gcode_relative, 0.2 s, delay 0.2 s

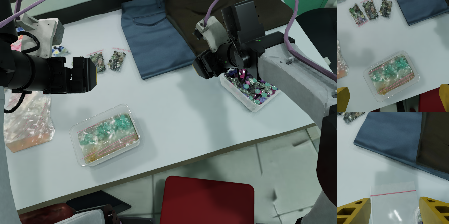R 429 -8 153, 46 50 -73, 69 -72 -5, 51. L 274 276 315, 47 -1 -88, 1 -100 2, 94. Camera -4 -2 745, 42 13 -90, 5 -99 -12

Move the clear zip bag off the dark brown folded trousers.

T1 G91 G1 X-15.9 Y7.3 Z-6.8 A-0.1 B0.1 C0.4 S45.9
